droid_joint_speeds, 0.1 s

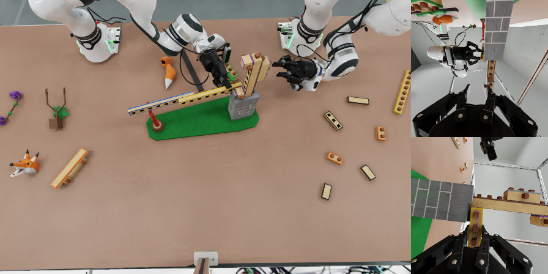R joints 41 36 37 -120 -136 96 48, 355 110 203, 90 43 -2, -4 13 99, 33. L joints 41 28 -22 -162 -80 80 8, 288 311 224, 22 -90 37, 97 24 2, 47. Camera 867 30 1046, -34 -1 -94, 2 100 -2

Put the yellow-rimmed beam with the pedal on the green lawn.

[0.04, 0.05, -0.07, 0.03, -0.06, -0.13, 0.06, 1.00, 0.00, 0.00, 0.00, 0.00, 0.00, 0.00, 0.00, 0.48]
